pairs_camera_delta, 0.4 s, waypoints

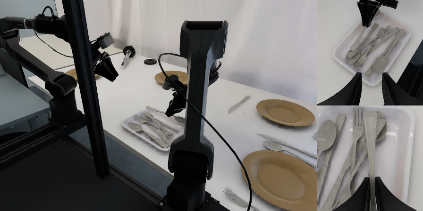R 43 28 848, -53 59 60, 51 -35 79, 6. L -164 -108 782, 67 68 29, -13 49 -86, 25. Camera 510, 0 -87 -49

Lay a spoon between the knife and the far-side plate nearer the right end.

R: position x=+2 y=-20 z=-10 rotation rx=+0.3 ry=-0.2 rz=-0.1 grip=-6 | L: position x=+0 y=+0 z=+0 rotation rx=+0.0 ry=+0.0 rz=+0.0 grip=-1
